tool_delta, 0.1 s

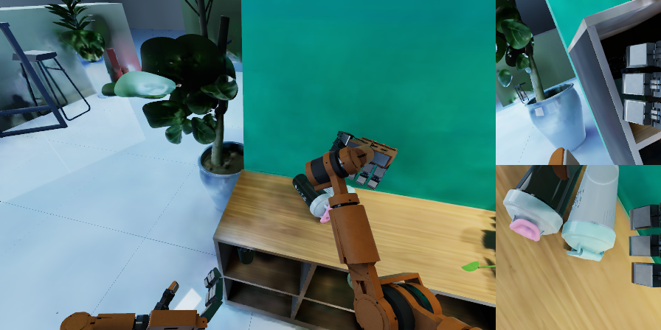R 330 509 558, -44 88 -19, -90 -42 16, 82, tips -131 -41 141, -185 -134 129, -163 -165 127, -137 -190 113. L -218 788 316, -26 2 97, 90 -37 25, 81, tips -133 51 135, -174 143 126, -149 171 125, -122 196 113. Base. Camera 935, 0 63 77, 100 0 0

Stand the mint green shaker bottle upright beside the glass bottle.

R490486523497506503499t500500500i500500500m500500500r500500500 L500500500500500500499t500500500i500500500m500500500r500500500 B500500500
